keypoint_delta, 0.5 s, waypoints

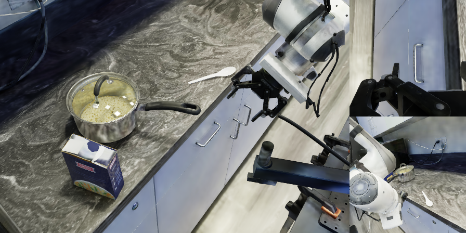R 175 688 641, -59 79 -15, -73 -45 51, 85. Camera 699, 0 75 67, 100 0 0

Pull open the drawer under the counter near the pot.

R516584481484506528489479525
